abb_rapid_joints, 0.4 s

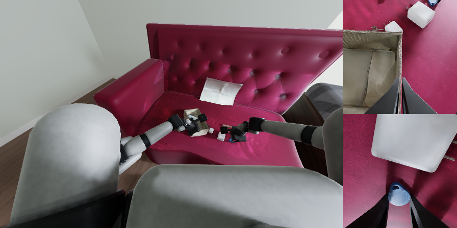R joints -33 64 -59 -94 -7 27 -49, 423 -351 12, 0 0 -100, 98 -20 0, 26. L joints -16 23 -50 -106 1 41 -32, 455 -112 76, 17 -69 -71, -97 -24 0, 3. Torso joints 360. Base. Camera 65 62 634, 69 1 -72, 2 -100 0
T_ROB_R: MoveAbsJ [-32.9,64.0,-58.7,-93.7,-6.8,27.4,-48.5], vmax, fine, tool0;
T_ROB_R: g_MoveTo 25.9;
T_ROB_L: MoveAbsJ [-15.6,22.6,-50.0,-105.9,0.6,40.8,-32.5], vmax, fine, tool0;
T_ROB_L: g_MoveTo 3.4;
Set_torso [360.0];
Set_base [0.0,0.0,0.0];

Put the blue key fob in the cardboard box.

T_ROB_R: MoveAbsJ [-34.1,66.6,-59.4,-98.2,-5.6,28.5,-49.3], vmax, fine, tool0;
T_ROB_R: g_MoveTo 0.0;
T_ROB_L: MoveAbsJ [-15.5,22.7,-50.0,-105.9,0.7,41.1,-32.4], vmax, fine, tool0;
T_ROB_L: g_MoveTo 0.0;
